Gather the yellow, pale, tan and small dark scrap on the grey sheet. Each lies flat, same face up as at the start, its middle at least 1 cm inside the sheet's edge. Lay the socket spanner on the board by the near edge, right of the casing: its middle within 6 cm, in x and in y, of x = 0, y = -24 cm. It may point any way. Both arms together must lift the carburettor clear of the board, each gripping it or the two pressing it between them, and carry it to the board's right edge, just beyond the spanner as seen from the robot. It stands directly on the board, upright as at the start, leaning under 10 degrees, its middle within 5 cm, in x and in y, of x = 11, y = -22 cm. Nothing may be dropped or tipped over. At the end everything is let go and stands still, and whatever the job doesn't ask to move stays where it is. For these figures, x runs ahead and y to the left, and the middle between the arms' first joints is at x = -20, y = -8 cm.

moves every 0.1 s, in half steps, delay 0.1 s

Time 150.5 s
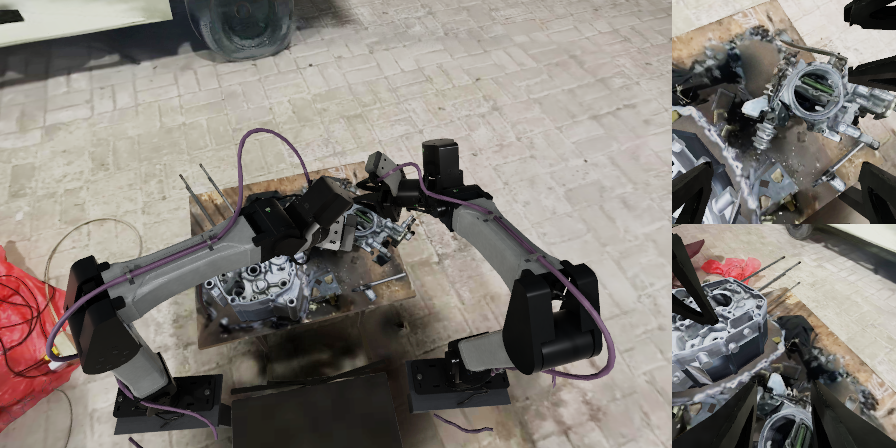C559 R509662368412540527527494596033 L496665351526578557595490471089

R481624518432518455500 L370550477483478524500
R502628509435524455500 L389550485485478523500
R504634507435524452500 L391546484485478523500
R501636507437520451500 L387550479483478524500
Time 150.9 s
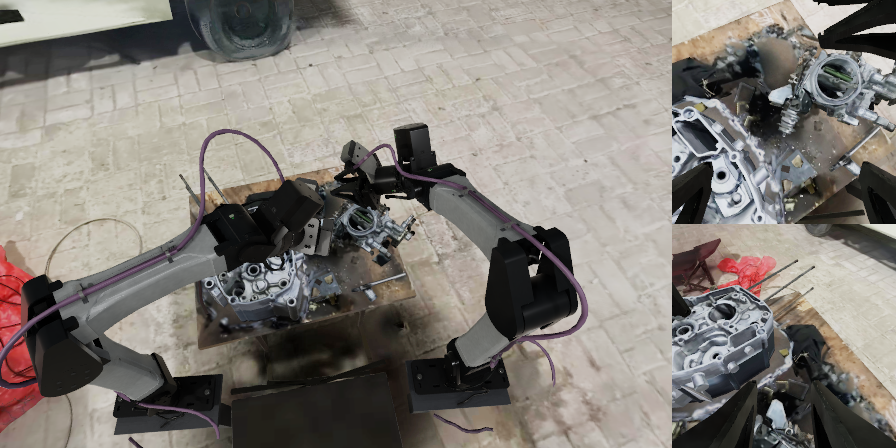C559 R498662372411542518519498598033 L486663348526577558595491469089

R484636518435516450500 L371554472480478526500
R504638507438520450500 L389552478481478524500
R507644499438518447500 L391548478481478524500
R504646499440516449500 L390552476481478524500
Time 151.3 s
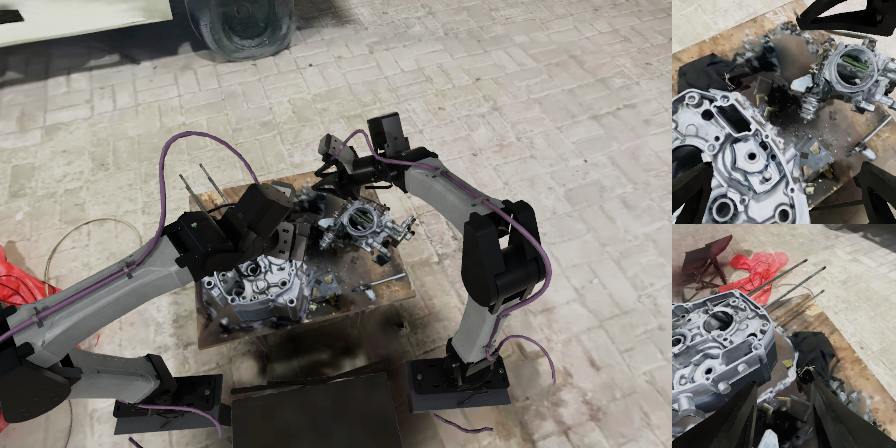C559 R488665377411545509512503599033 L475660344526577559594493468089

R489650509441510447500 L378554471479476525500
R510648497441514447500 L397554478479476522500
R539638484446520446500 L425558487478476521500
R559624475448526447500 L445566493477476522500
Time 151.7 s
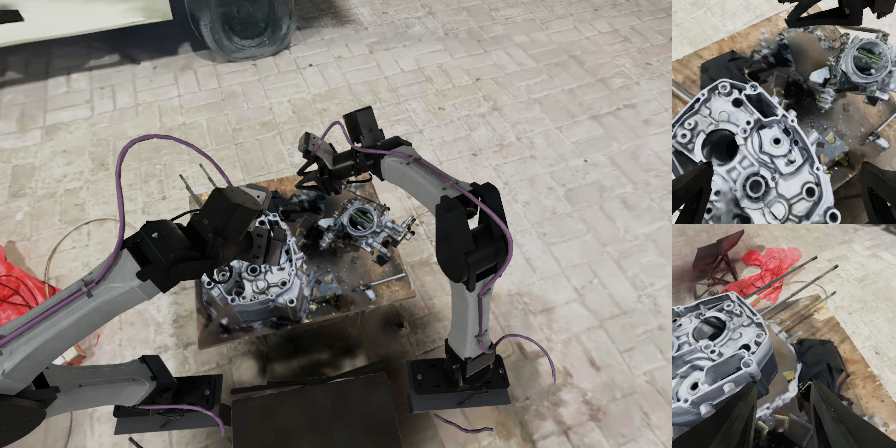C559 R478670381411546501504507600033 L466657341525576560594494467089

R539630484450520448500 L438570491475474520500
R516646494447514448500 L424564490477472519500
R518648493447516448500 L427562490477472519500
R538648480447520445500 L437558492478474518500
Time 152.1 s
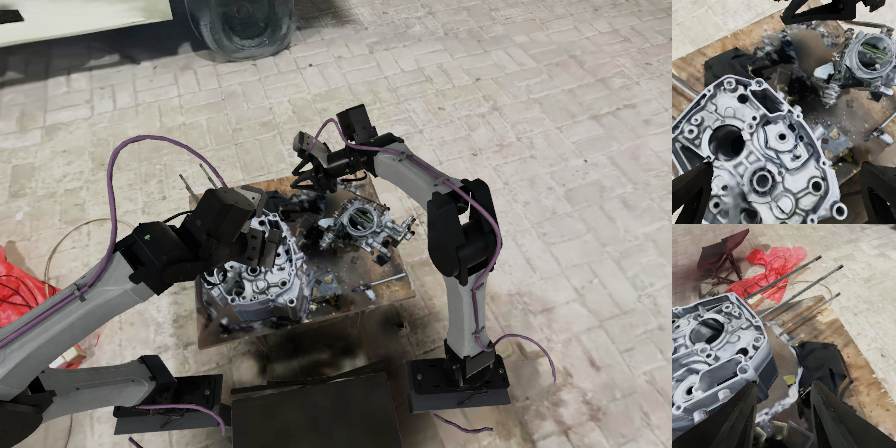C559 R474672383411546497501508600033 L463658340525576560594495467089

R560630472449524444500 L451562494478474518500
R541632484450518445500 L440562493478472518500
R540632485450518445500 L440560493478472518500
R521654488449514444500 L441558494478472518500
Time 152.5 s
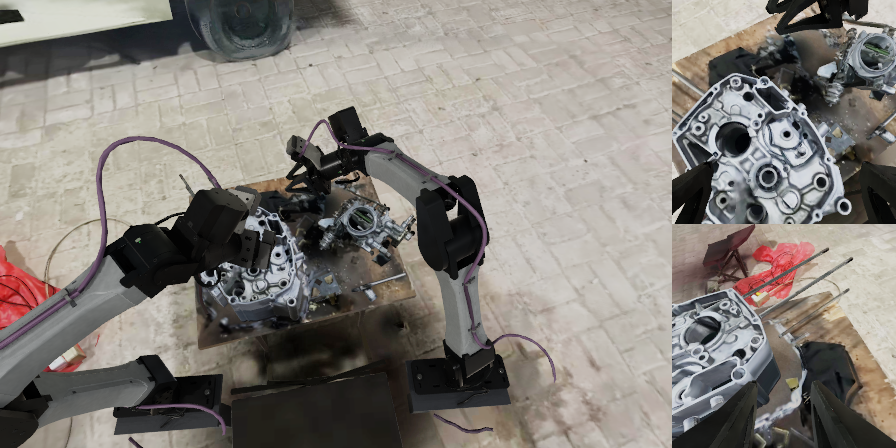C559 R470675385412546493497509600033 L460657340524576560594496467089

R537656475447518442500 L448558496478474518500
R547642475450520443500 L452562498476474517500
R541648477449516444500 L453564497476472517500
R544638482452518444500 L453562497477472516500
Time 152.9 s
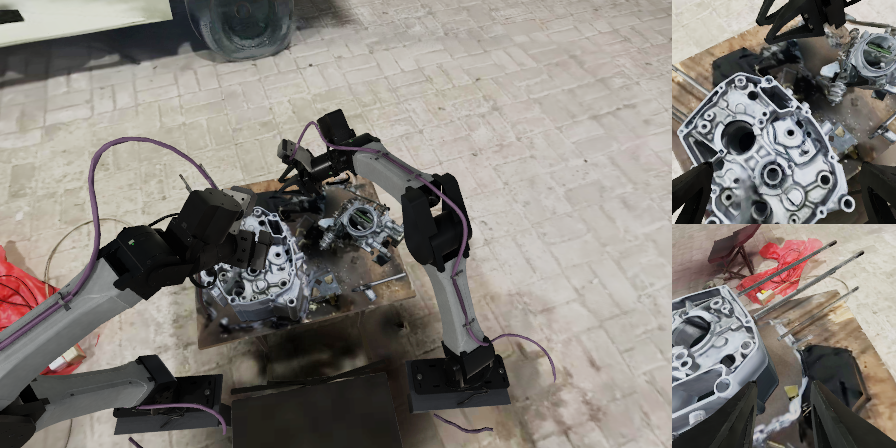C559 R466680384412547489494513599033 L459657340524576560594496467089

R546638480453520443500 L461556496479476515500
R558636470451522440500 L468544495485478513500
R544640474452518441500 L478524495491484508500
R545640479452518441500 L486510496497490503500
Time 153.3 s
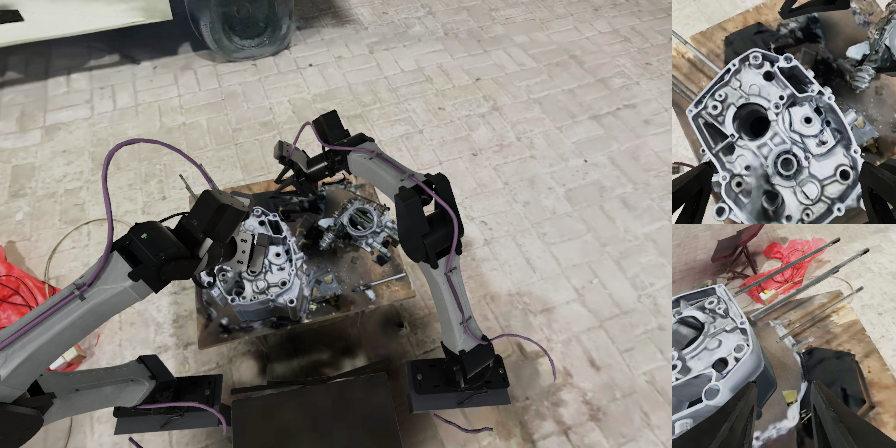C559 R464682385413547486491514599033 L455663339514582555597500475089

R549640478452520441500 L493502498
R561636471451522440500
R561626473453520440500
R548638476455518442500 L503496500
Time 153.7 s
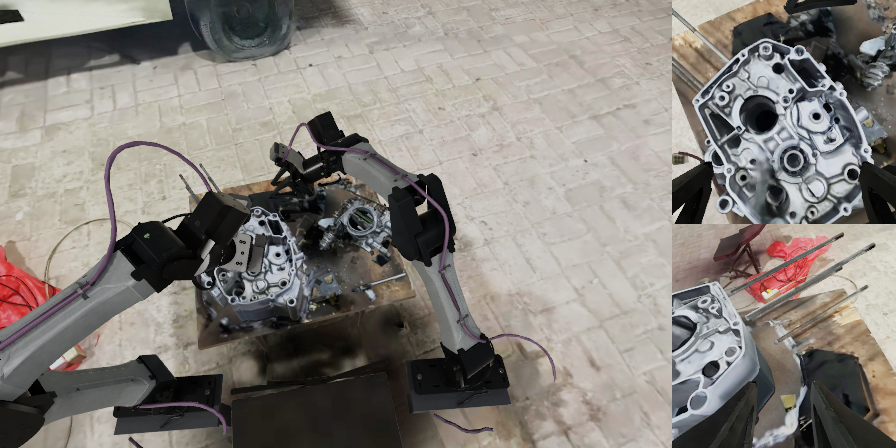C559 R461685386413547484490515598033 L454665339511583554598501479089

R549638478455518442500 L503496500
R554642471453520440500 L503496500
R563634469453522440500
R554634474453520440500
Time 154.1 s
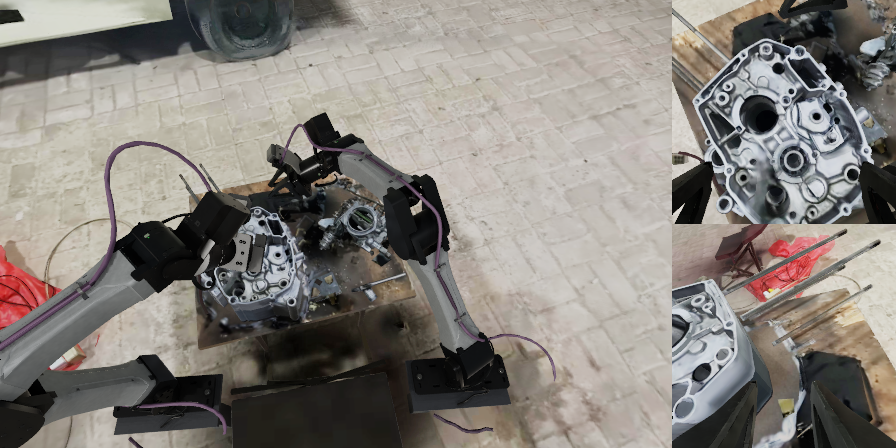C559 R459687386413547482488515598033 L454665339511583554598501479089

R555634476453520440500
R557632474455520442500
R563632469453522440500
R558634473455520439500
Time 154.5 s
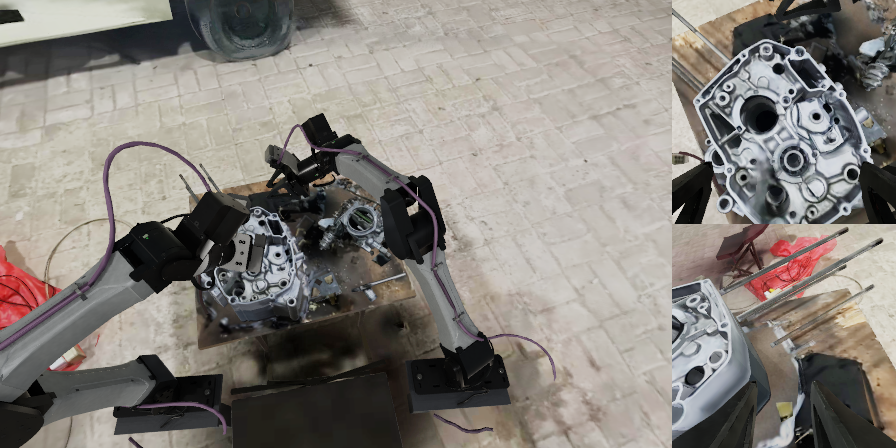C559 R458688387413546481487516598033 L454664339511583555598501479089

R558634473455520439500
R558634473455520439500
R563632469455522439500
R558632473455520439500
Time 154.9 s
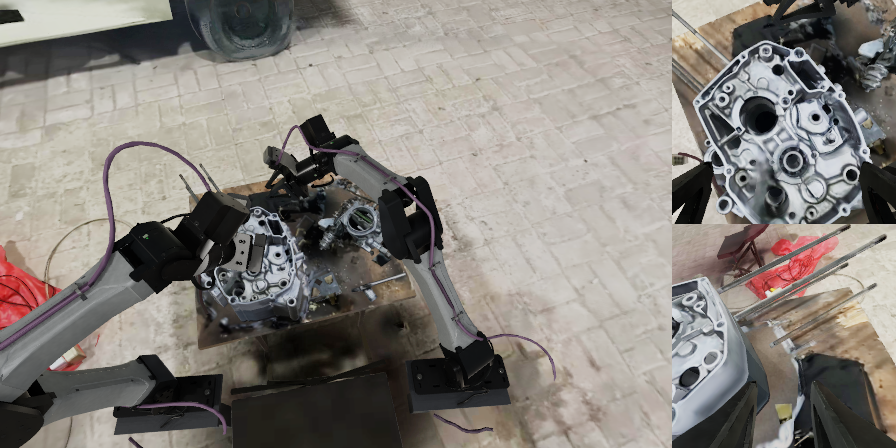C559 R457689387414547480486516598033 L454664339511583555598501479089

R558630476456520440500
R559630475456520440500
R564630471455522439500
R564626471455522439500
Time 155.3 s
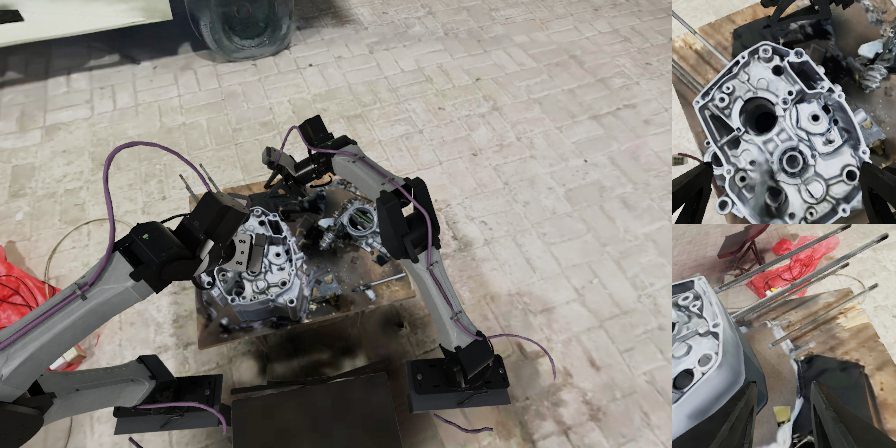C559 R456690387414546480485516598034 L454664339512583555598500479089

R565626472455522439500
R560632472455520439500
R557626474459520441500
R552608478466518445500
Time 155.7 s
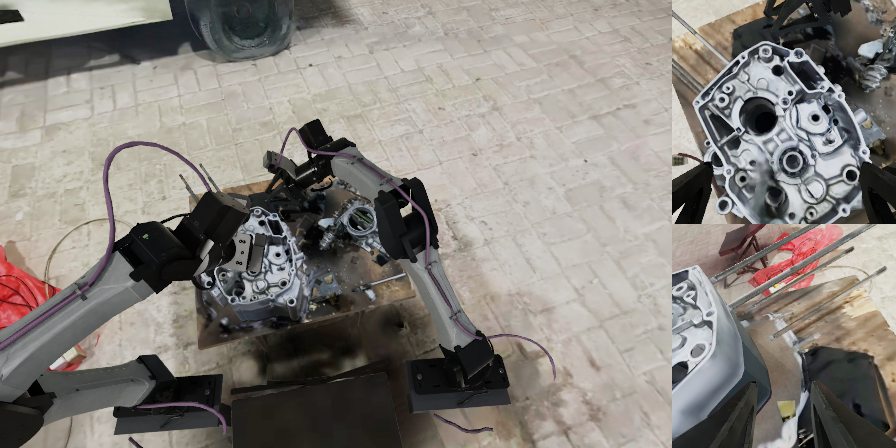C559 R457696386415548477487522597034 L454664339512583555598501479089

R544586482472516450500
R539576484475514453500
R536580484475512453500
R538586480473512452500
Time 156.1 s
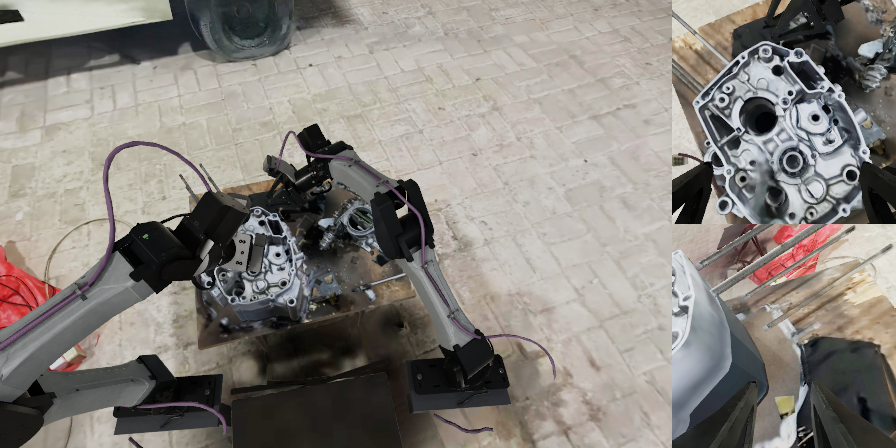C559 R456699387416549477488525596034 L454664339512583555598501479089

R542584476472512450500
R547578475473514452500
R549572475475514453500
R551570477476514452500
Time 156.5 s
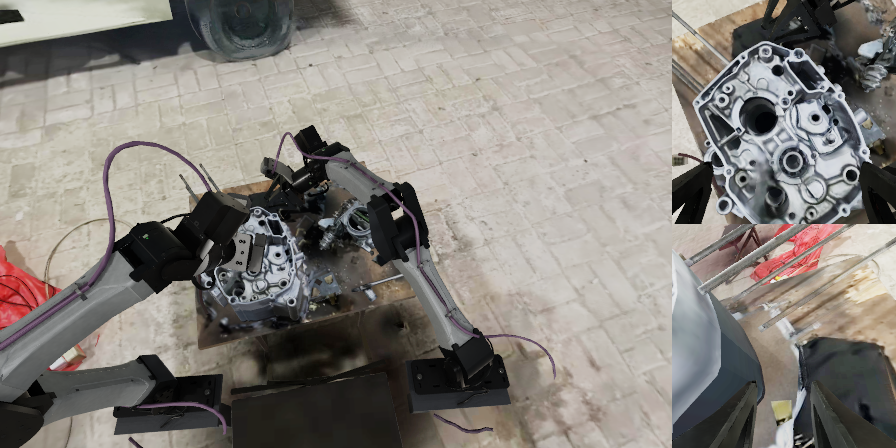C559 R455701387417549475487526596034 L454664339512583555598501479089

R551570477476514452500
R551570477476514452500
R549566478476512455500
R546560478479512458500
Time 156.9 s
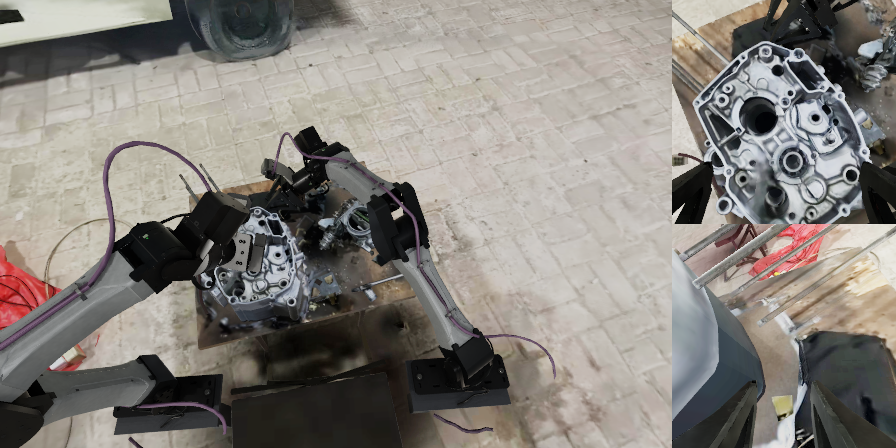C559 R456702387418552476490528595034 L454664339512583555598501479089

R540552480481510464500
R534542482484508471500
R529532484487504477500
R523524484489502483500
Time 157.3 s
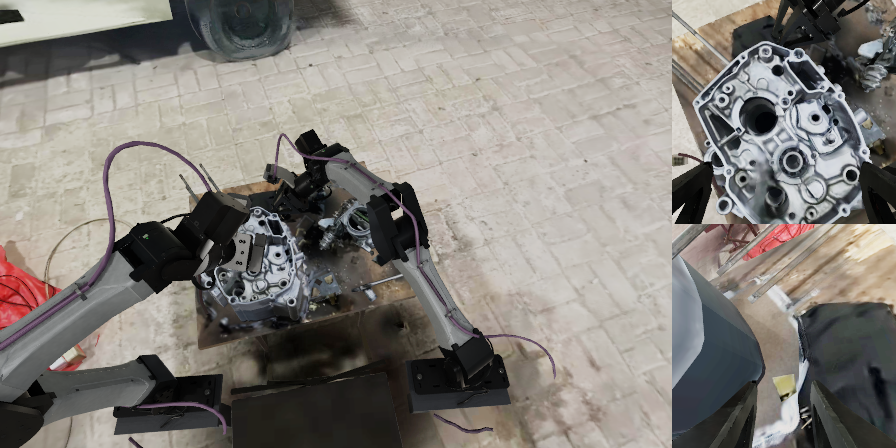C559 R459707386423559476496533594034 L454664339512583555598501479089

R517512489491500489500
R508500494496500495500
R503494497
R501492502
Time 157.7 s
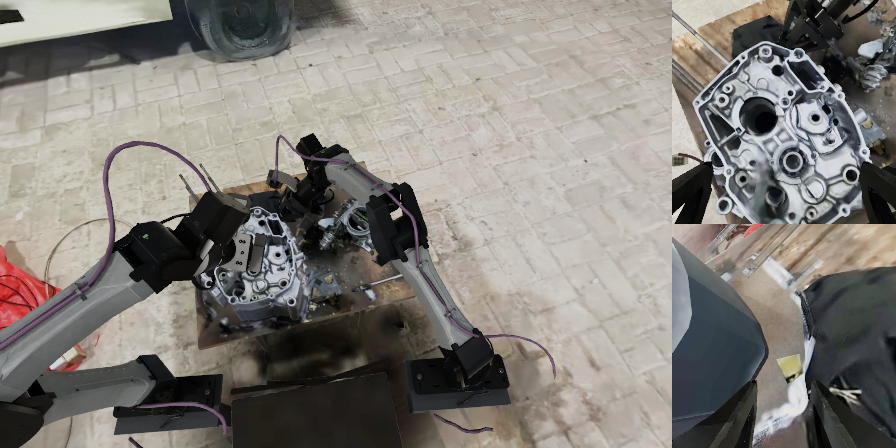C559 R461710384427564474500538592034 L454664339512583555598501479089

R500492503
R498492501
R497492500
R498492501
R498492501
R498492501
R497492500
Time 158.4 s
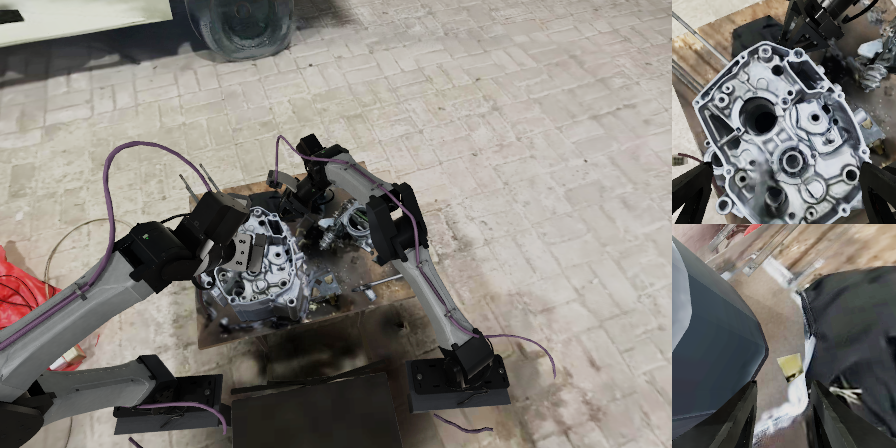C559 R461711384428564474500538593034 L454664339512583555598501479089

R497492500
R497494500
R498494501
R498494501501500502467
R498494501501500502467
R497494500501500502486
R500494500
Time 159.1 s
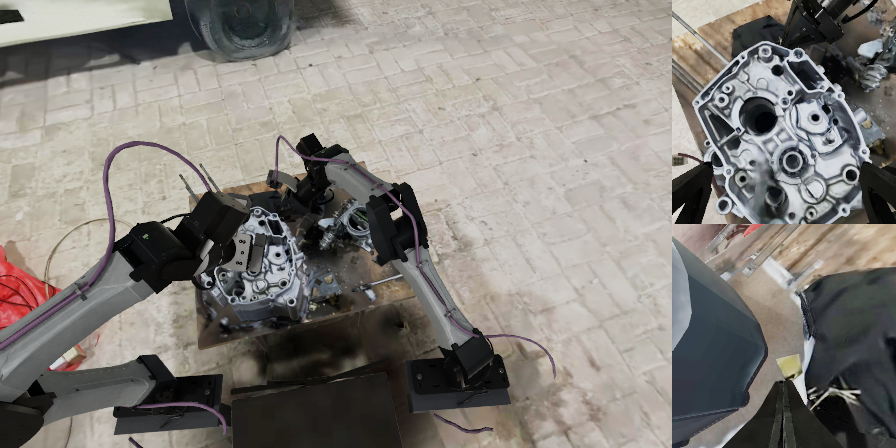C559 R461711384427564474499537593000 L454664339512583555598501479089

R500494500
R500490500
R487490500
R476494499
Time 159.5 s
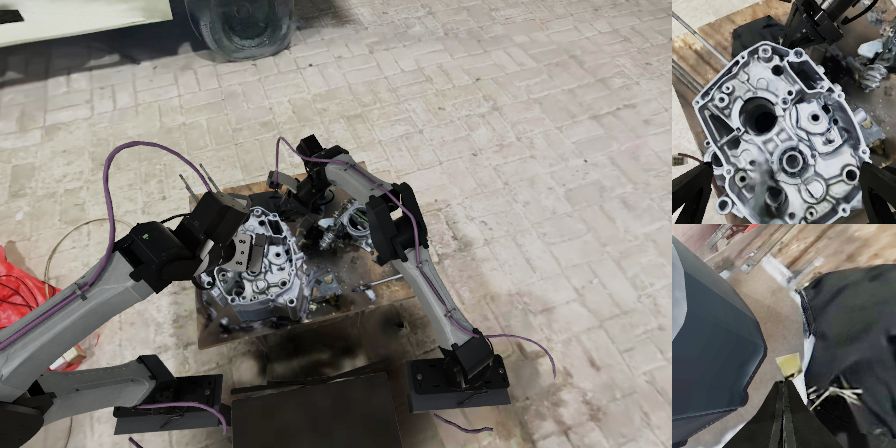C559 R461711384427564474499538593000 L454664339512583555598501479089

R465496498
R457504494
R454524488
R457544486495502497500
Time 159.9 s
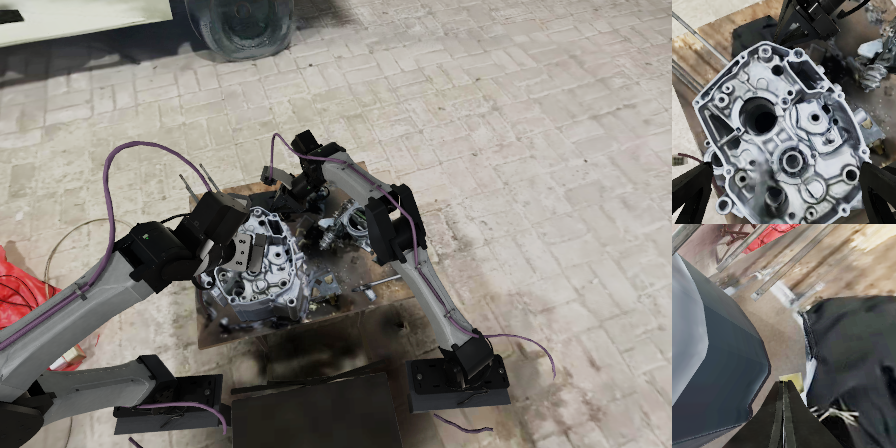C559 R457706384426562476498534594000 L454664339512583555598501479089

R467564488493504495500
R477572491493504495500
R486570496494504492500
R492570496494502492500
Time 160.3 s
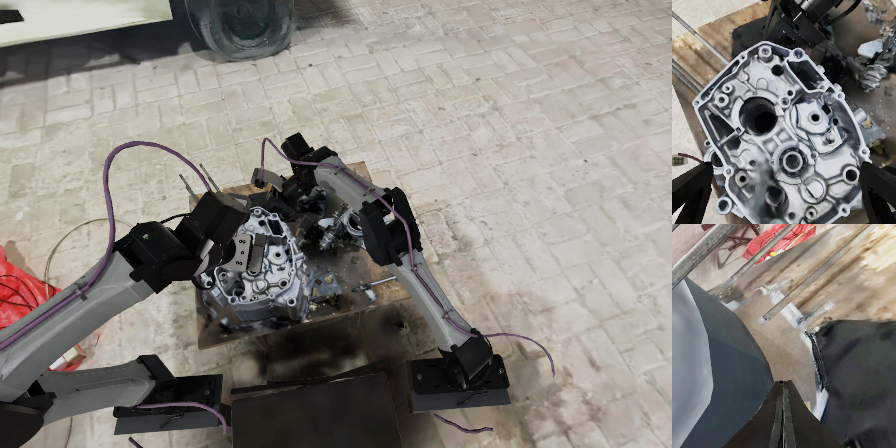C559 R452707382424561476497534594000 L454664339512583555598501479089

R496570495494502492500
R496566495495502491500
R496564495495502491500
R499568493492502491500
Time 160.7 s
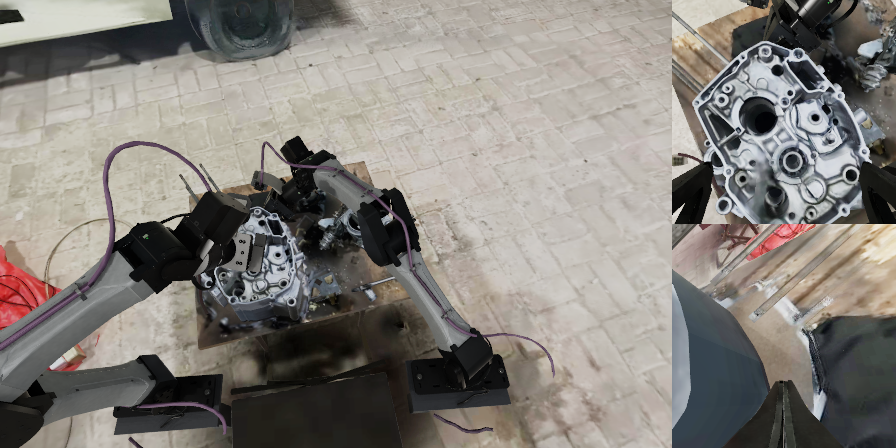C559 R451709382424561476497534594000 L454664339512583555598501479089

R500572490492502491500
R502570490492502491500
R502564490492502491500
R501556492492502491500
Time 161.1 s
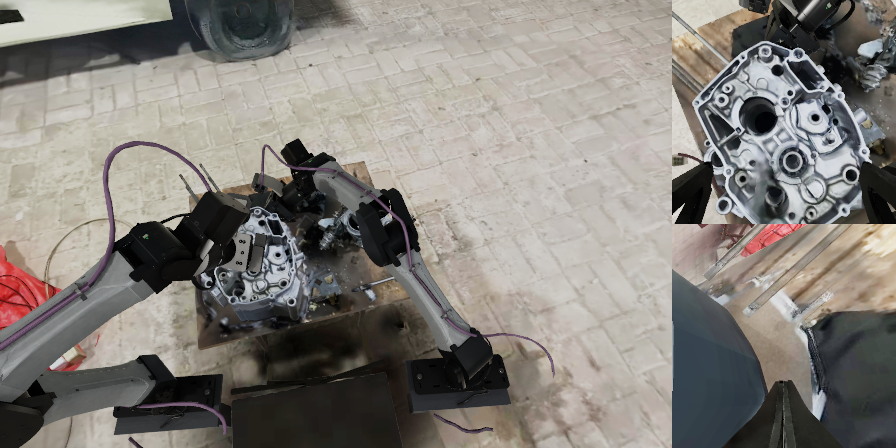C559 R451712382425561475497535594000 L454664339512583555598501479089

R499552493495502491500
R499552493495502491500
R499554493494502492500
R502550493495502491500
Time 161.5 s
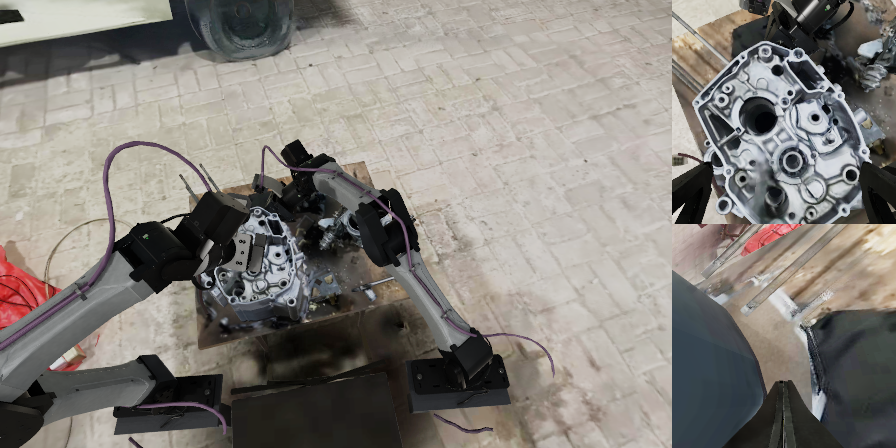C559 R451713382425561475497535594000 L454664339512583555598501479089

R503540495495500491500
R504518499
hold
R504500502
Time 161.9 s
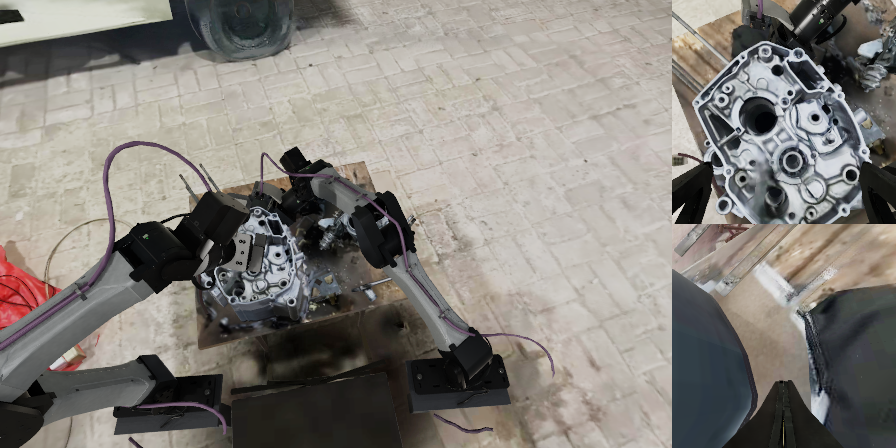C559 R451719381426562474499538593000 L454664339512583555598501479089

hold
hold
hold
hold
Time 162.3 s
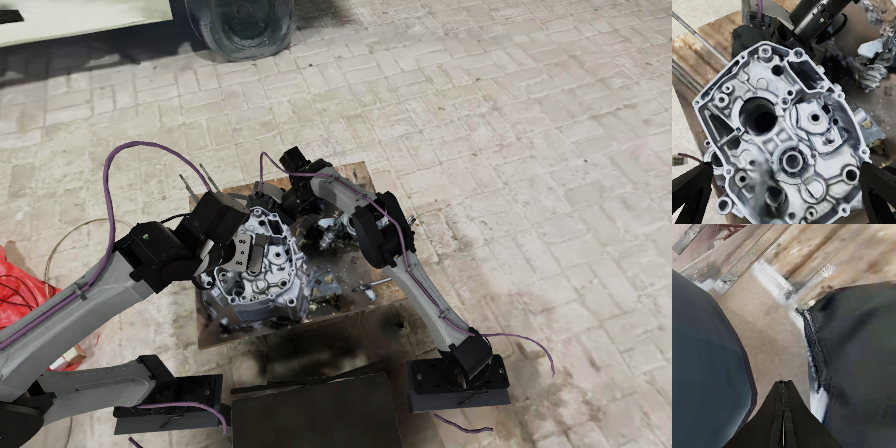C559 R451719381427563474499538593000 L454664339512583555598501479089

hold
hold
R501502502
R504504502503500503500
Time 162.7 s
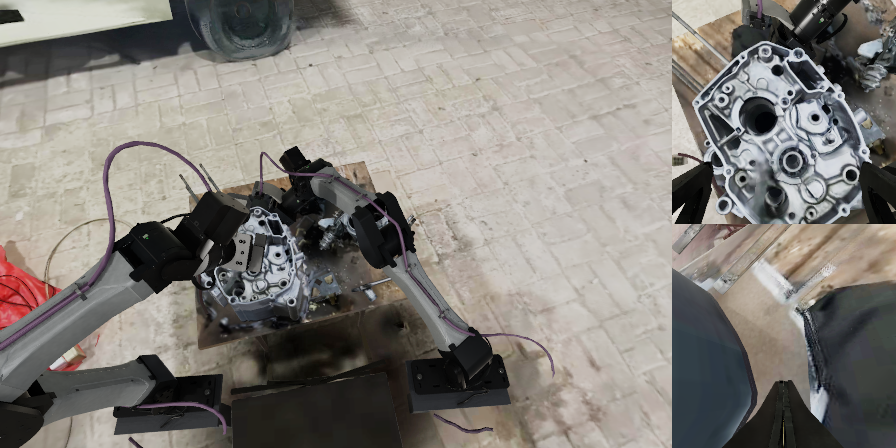C559 R451719381427563474499538593000 L454664339512583555598501479089

R510506502
R514506501
R523504502
R528504500
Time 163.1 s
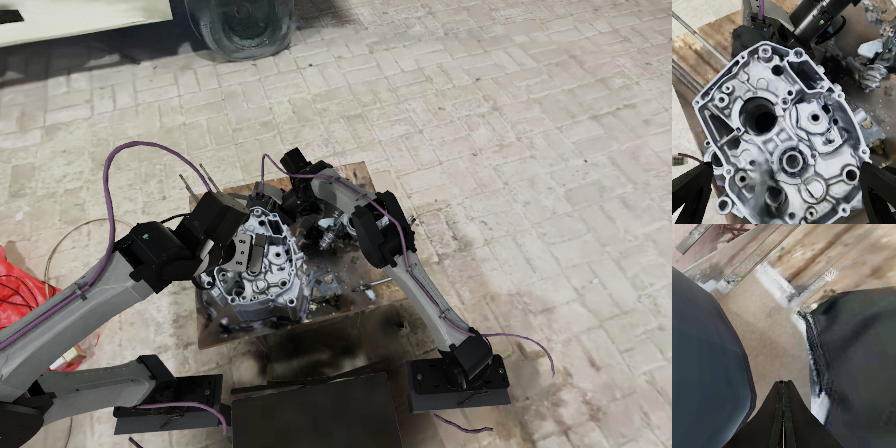C559 R451719381425561473496536593000 L454664339512583555598501479089

R536504499498502494500
R542504501496502493500
R545506502496504493500
R548506505497504490500
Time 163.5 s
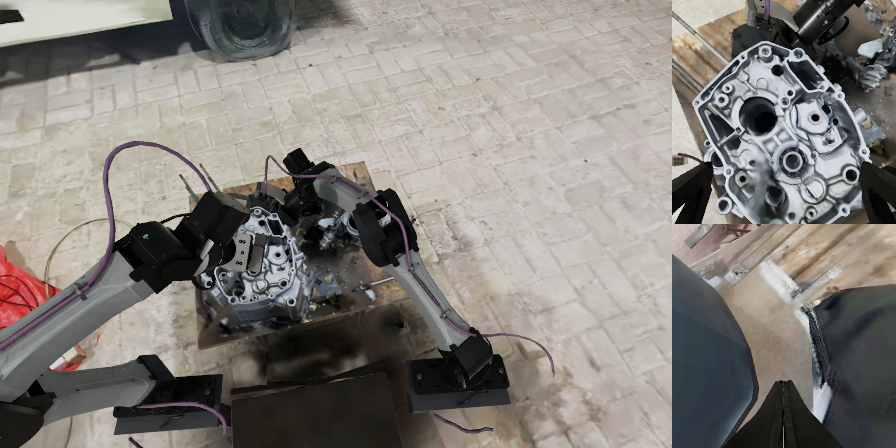C559 R452719381424560473494535593000 L454664339512583555598501479089

R549506503497506490500
R548506505497506490500
R547498503495506488500
R539492504495506488500
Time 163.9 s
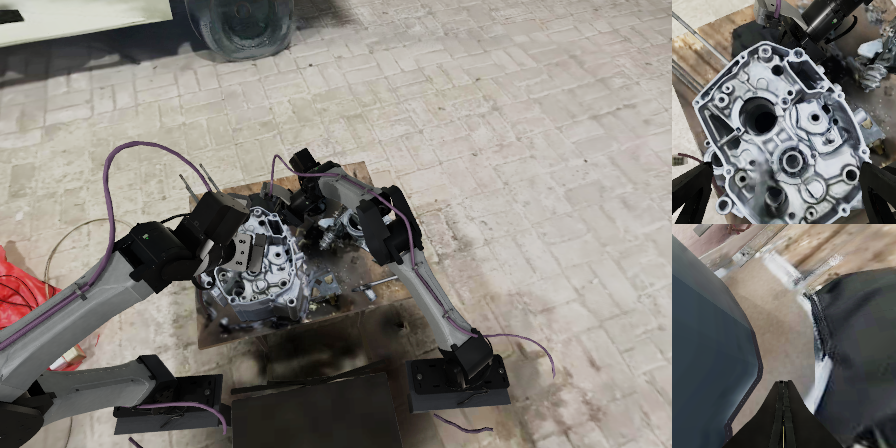C559 R456719380424559472494536593000 L454664339512583555598501479089

R534484503497506487500
R530474502498506488500
R530466499503502487500
R530458496507496486500
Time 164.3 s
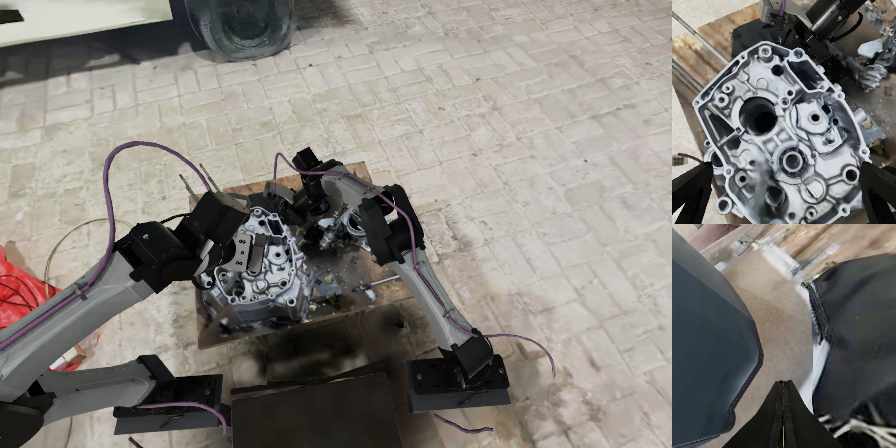C559 R458719380426561472496538593000 L454664339512583555598501479089

R533450499515488487500
R531440506525480490500
R527440524536472499500
R526452535538470505500
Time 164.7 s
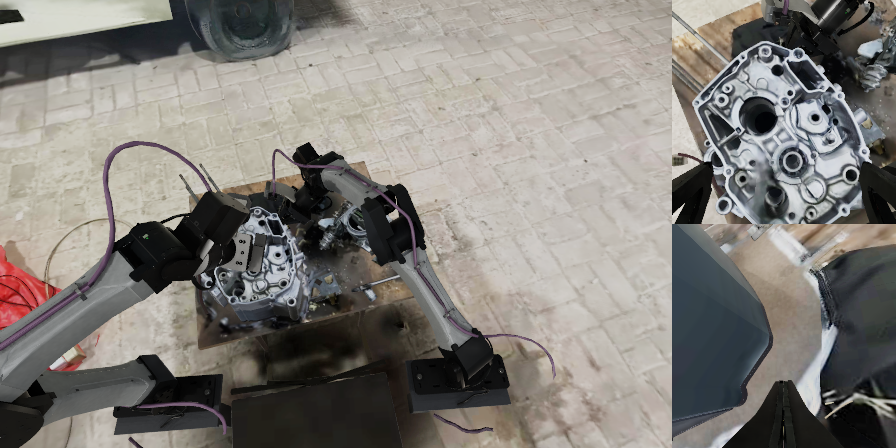C559 R461715381432567472492531595000 L454664339512583555598501479089

R526480525527476504500
R534510513521478503500
R533516506519478505500
R524508507520480509500
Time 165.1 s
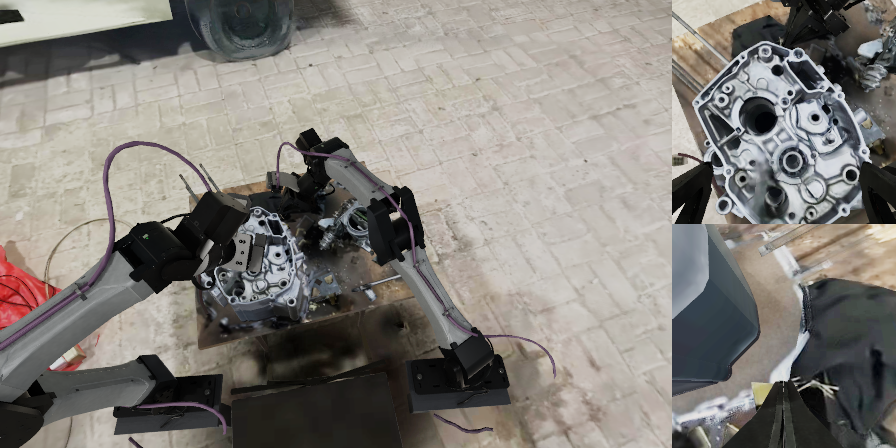C559 R464711386433570475479514597000 L454664339512583555598501479089

R519498505515486509500
R516492500511490507500
R513480500509494508500
R513470500510494510500
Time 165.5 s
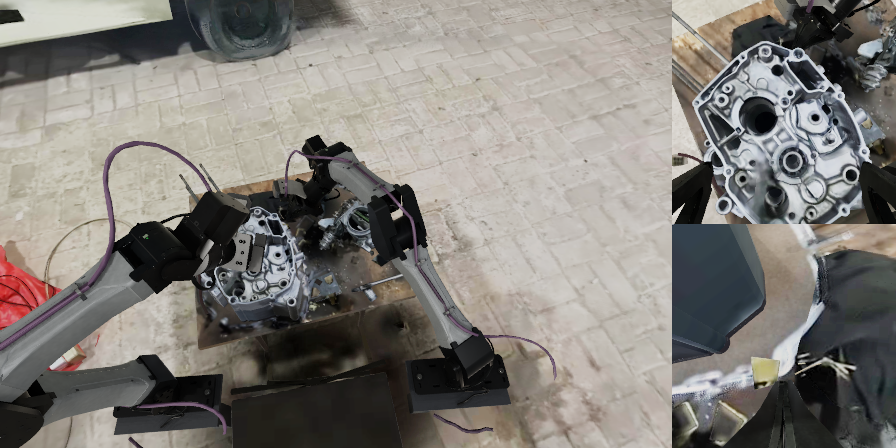C559 R468717385435571472472511595000 L454664339512583555598501479089

R513460503510496510500
R508446509512498511500
R503446510510498510500
R499446511510500510500
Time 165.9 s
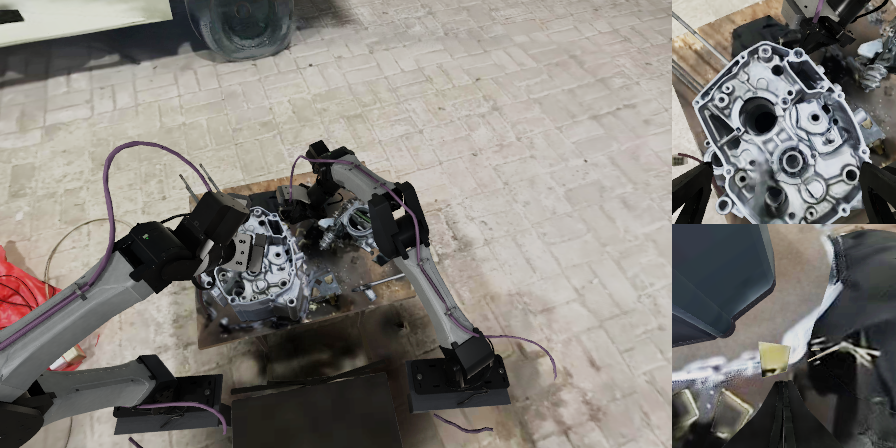C559 R470719384435570471469510595000 L454664339512583555598501479089

R498446510510500510500
R498446510508500509500
R498446510508500509500
R498450510506502508500
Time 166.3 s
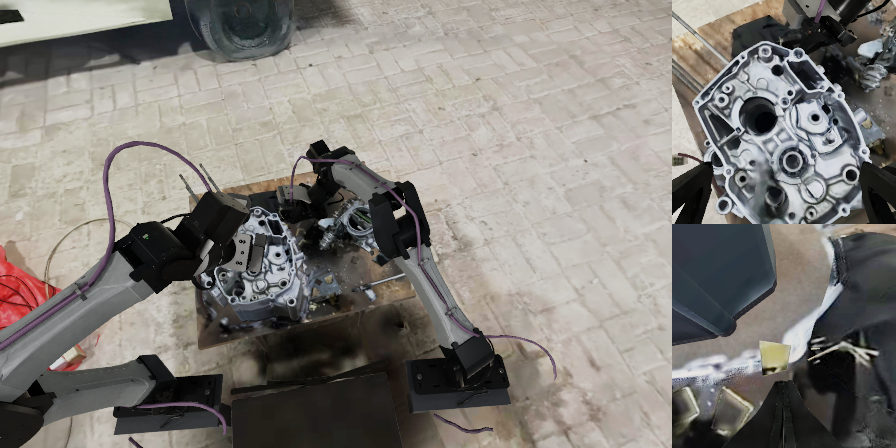C559 R470718384435570472469509595000 L454664339512583555598501479089

R498460507505502506500
R496478501
R497498497
R498512494
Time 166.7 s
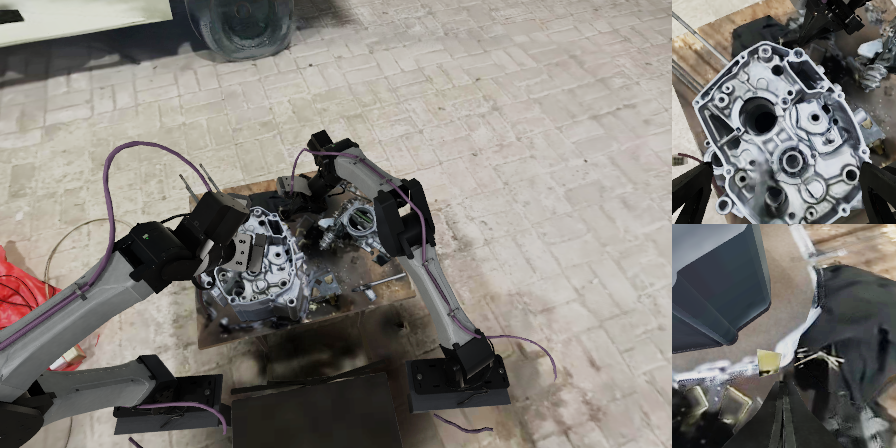C559 R470711386432569476469503595000 L454664339512583555598501479089

R501514494
R499512496
R499512496
R500510497
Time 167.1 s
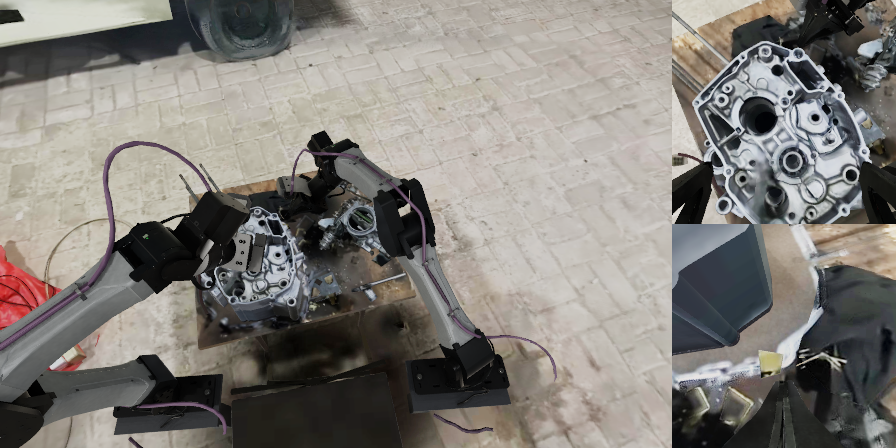C559 R470711385432569475469504595000 L454664339512583555598501479089

R499508498
R499508498
R500508500
R500506500
R500506500
R500506500
R500506500
R500506500
R500506500
hold
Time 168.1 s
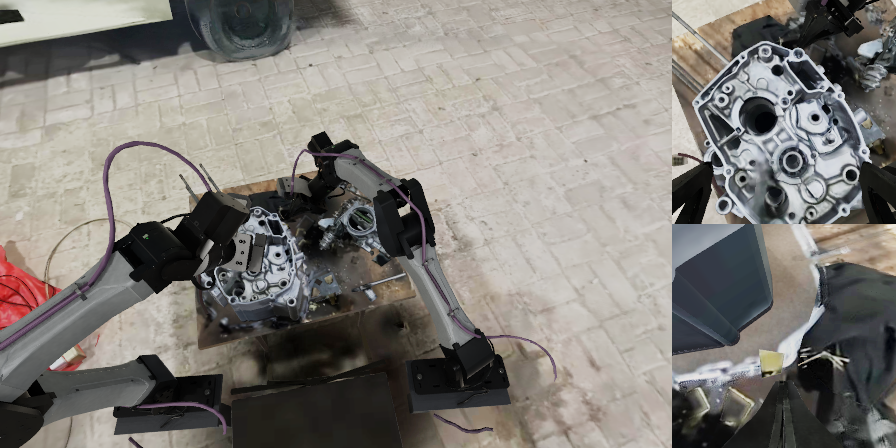C559 R470712385432569475469505595000 L454664339512583555598501479089

hold
hold
hold
hold
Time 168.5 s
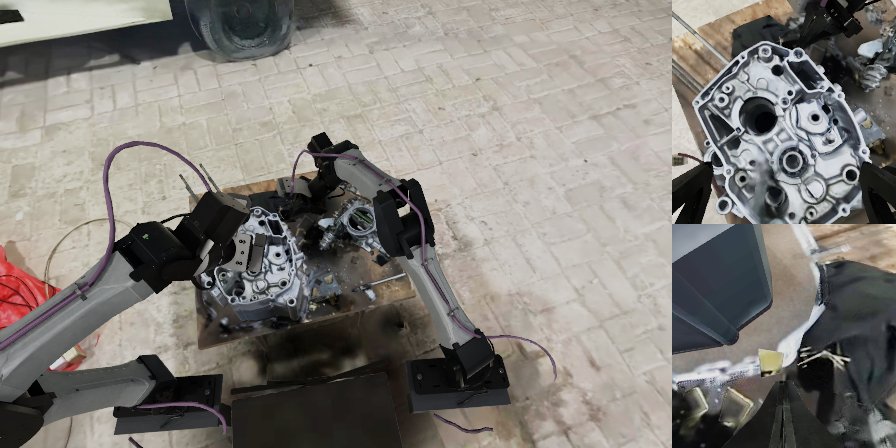C559 R470713385432569475469505595000 L454664339512583555598501479089

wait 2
R489502493501496504535
R479502487500492510535
R473508483502488512523
R468514480500486513500
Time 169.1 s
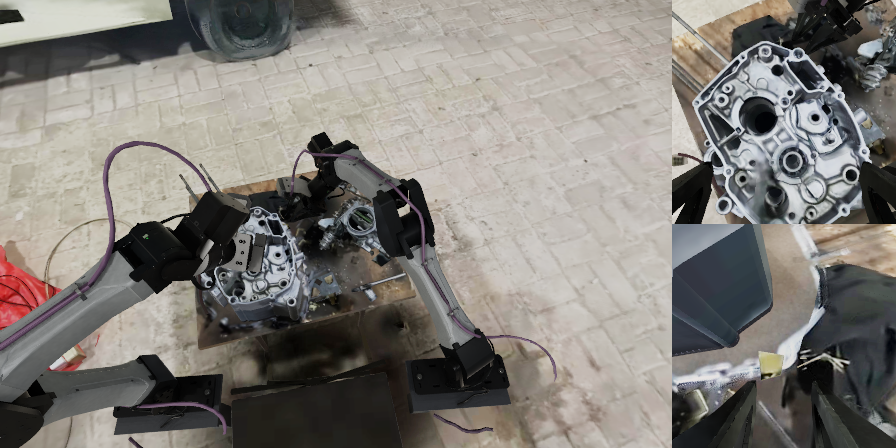C559 R470712385431568474469505595035 L454664339512583555598501479089

R465520477502486512500
R465518477502488509500
R475510482504490507500
R483512488502494506500
